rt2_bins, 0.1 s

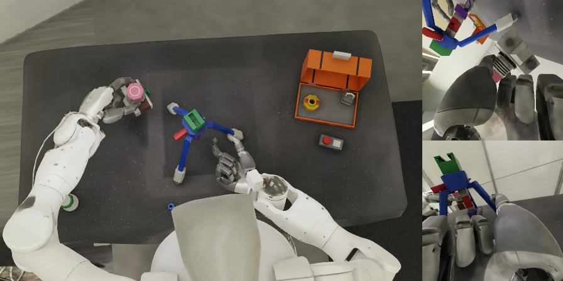R 426 -40 139, 84 30 46, 5 -87 48, 35, tips -49 -75 197, -46 -116 195, -23 -77 97, -4 -81 91, 15 -88 82. L 579 203 151, 19 -82 -54, 98 18 8, 43, tips -47 72 199, -46 127 199, -21 75 100, -1 76 94, 18 83 84. Camera 75 26 1538, 24 -2 -97, -10 -100 0

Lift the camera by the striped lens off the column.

0 128 128 128 128 128 128 155 128 128 128 128 128 128 128 128 128 128 128 128 128 128 128 128 132 125 127 129 131 176 128 128 128 128 128 128 128 128 128 128 128 128 128 128 128
